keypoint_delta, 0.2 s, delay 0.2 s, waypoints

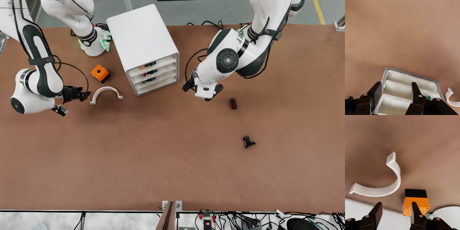R -512 926 472, 29 78 55, -88 -2 48, 52. L 60 778 427, -25 93 28, -75 0 -67, 51. Camera 1049, -2 94 33, 100 2 0

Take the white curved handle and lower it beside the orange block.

done
